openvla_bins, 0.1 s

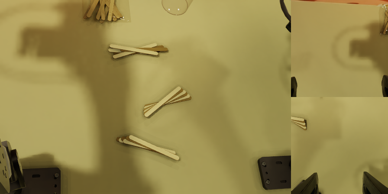R 273 -142 627, -39 20 90, 59 -69 42, 51. L -264 -194 473, -21 -8 97, 98 -2 21, 98. Camera 711, 20 -39 -90

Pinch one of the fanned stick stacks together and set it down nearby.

107 140 138 131 123 100 113 128 128 128 128 128 128 255
